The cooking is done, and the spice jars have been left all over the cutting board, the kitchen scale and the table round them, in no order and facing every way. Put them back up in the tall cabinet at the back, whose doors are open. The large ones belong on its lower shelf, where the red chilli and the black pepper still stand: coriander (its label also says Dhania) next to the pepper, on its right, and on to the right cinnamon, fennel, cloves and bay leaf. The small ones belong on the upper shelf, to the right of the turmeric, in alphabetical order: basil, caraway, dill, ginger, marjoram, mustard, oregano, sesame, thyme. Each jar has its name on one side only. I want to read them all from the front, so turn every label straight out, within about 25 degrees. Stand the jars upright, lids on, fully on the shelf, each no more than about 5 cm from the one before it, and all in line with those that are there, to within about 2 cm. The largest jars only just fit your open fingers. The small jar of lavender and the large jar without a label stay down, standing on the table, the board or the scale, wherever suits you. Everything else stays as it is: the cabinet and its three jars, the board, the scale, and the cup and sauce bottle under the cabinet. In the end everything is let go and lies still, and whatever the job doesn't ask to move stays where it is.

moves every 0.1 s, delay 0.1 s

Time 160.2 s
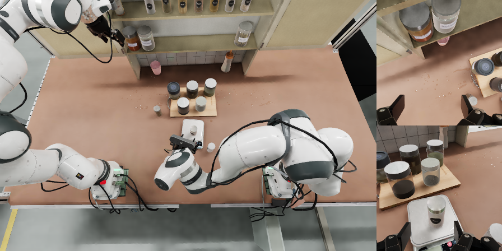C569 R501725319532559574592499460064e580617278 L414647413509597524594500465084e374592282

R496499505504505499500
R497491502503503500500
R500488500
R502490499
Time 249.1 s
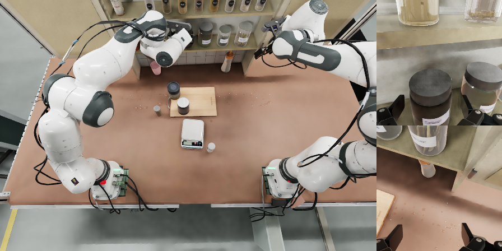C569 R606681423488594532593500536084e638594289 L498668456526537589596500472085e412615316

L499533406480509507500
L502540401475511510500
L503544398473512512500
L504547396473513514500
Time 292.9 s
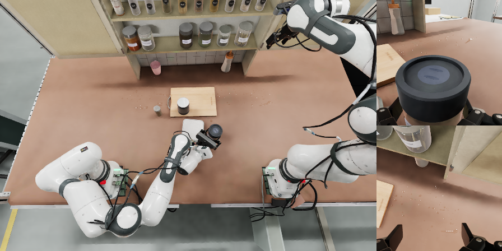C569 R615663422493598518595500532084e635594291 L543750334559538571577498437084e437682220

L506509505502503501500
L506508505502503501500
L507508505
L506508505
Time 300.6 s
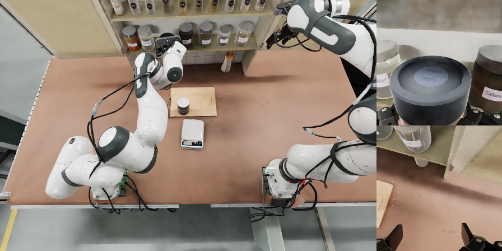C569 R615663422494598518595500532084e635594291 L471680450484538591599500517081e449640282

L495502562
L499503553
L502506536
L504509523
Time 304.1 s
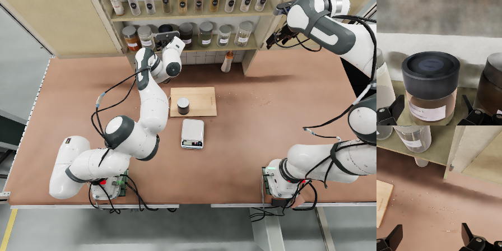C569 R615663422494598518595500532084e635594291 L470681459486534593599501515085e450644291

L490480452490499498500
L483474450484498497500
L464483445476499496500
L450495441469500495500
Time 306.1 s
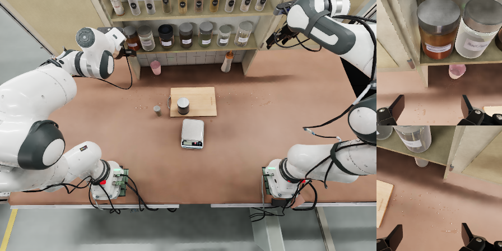C569 R615663422494598518595500532084e635594291 L414679426504582558600498495085e393594277

L510524486495505502500
L508517490496504501500
L505509496498502500500
L503504500
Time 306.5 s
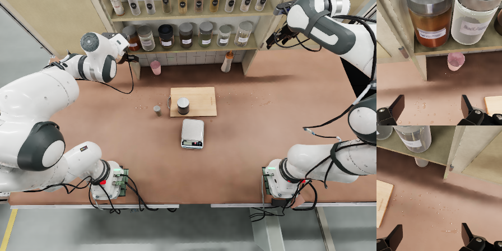C569 R615663422494598518595500532084e635594291 L416685422504584554600500491085e394594277

L502501502
L501500503
L501500503
L501499503
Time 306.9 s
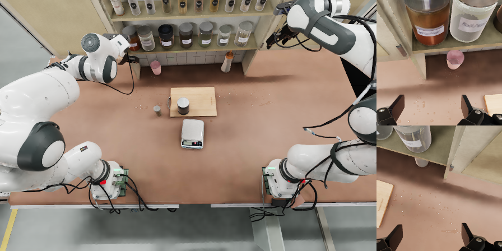C569 R615663422494598518595500532084e635594291 L416685422505584554600500491085e394594277

L501499503
L501498503
L501497503
L500497503
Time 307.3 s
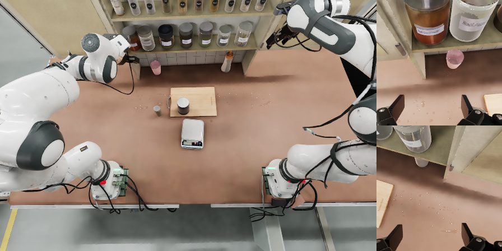C569 R615663422494598518595500532084e635594291 L416686422505584553600500491085e393594278

L500498502
hold
hold
hold
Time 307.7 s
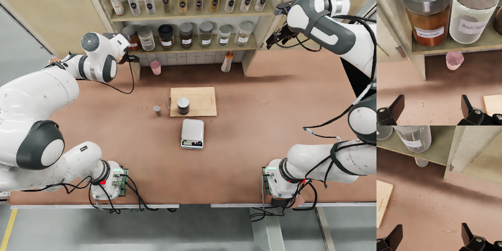C569 R615663422494598518595500532084e635594291 L416685422505584554600500491085e393594278

hold
hold
hold
hold
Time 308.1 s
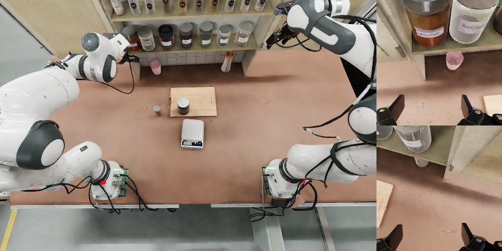C569 R615663422494598518595500532084e635594291 L416685422505584554600500491085e393594278

hold
hold
hold
hold
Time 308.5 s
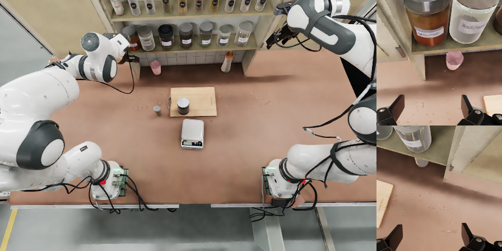C569 R615663422494598518595500532084e635594291 L416685422505584554600500491085e393594278

hold
hold
hold
hold
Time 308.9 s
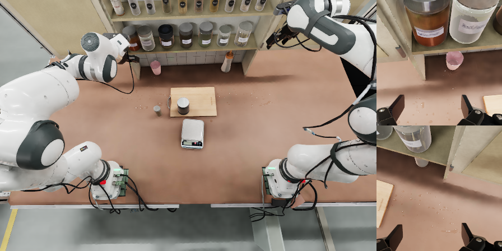C569 R615663422494598518595500532084e635594291 L416685422505584554600500491085e393594278

done
